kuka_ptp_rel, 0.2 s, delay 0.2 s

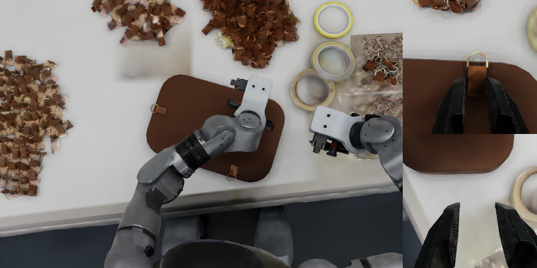R joints -76 -90 84 -7 54 17 48, 262 -183 114, 15 50 -85, 95 -31 -1, 32. L joints -65 5 -47 28 -89 44 61, 344 -65 46, 54 -15 -83, -26 -96 0, 17. Camera 151 -13 872, 14 8 -99, 2 -100 -8

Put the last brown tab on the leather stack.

R: GRIP(32.6)
L: PTP_REL {A1 0.20, A2 0.03, A3 0.14, A4 -0.22, A5 -0.24, A6 0.04, A7 0.34}
L: GRIP(2.6)
